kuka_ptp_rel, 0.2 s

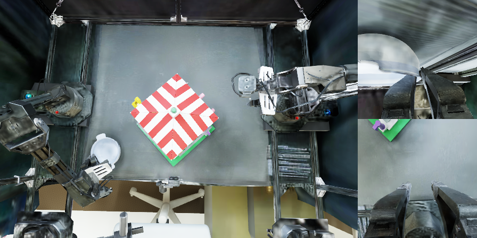R joints 5 -43 44 -3 69 7, -8 -260 210, 1 33 -95, 100 -1 1, 28. L joints -61 26 15 0 88 1, -226 339 46, 58 29 -76, -45 89 0, 5. Camera -218 -22 935, 18 1 -98, 3 -100 0

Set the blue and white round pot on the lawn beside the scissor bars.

R: GRIP(28.6)
L: PTP_REL {A1 -0.03, A2 -0.81, A3 -0.29, A4 -0.10, A5 1.04, A6 -0.11}
L: GRIP(0.0)
